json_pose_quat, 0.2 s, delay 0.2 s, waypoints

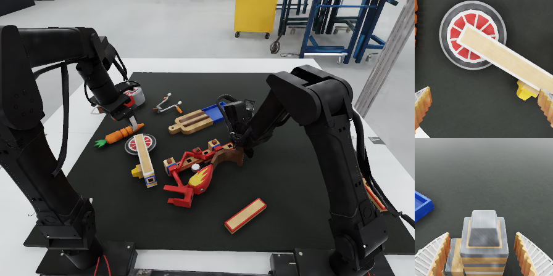R 496 -125 55, 89 -30 -35, -32 -95 0, 51. L 331 277 173, 18 -11 -98, -56 -83 0, 89. Camera -195 -3 566, 75 4 -66, 4 -100 -1
{"right": {"position": [0.496, -0.125, 0.055], "rotation": [0.091, 0.811, -0.133, 0.562], "gripper": 0.051}, "left": {"position": [0.331, 0.277, 0.173], "rotation": [0.029, 0.951, -0.291, 0.101], "gripper": 0.089}}

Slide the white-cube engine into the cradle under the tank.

{"right": {"position": [0.496, -0.125, 0.053], "rotation": [0.091, 0.811, -0.134, 0.562], "gripper": 0.009}, "left": {"rotation": [0.029, 0.952, -0.289, 0.101], "gripper": 0.088}}
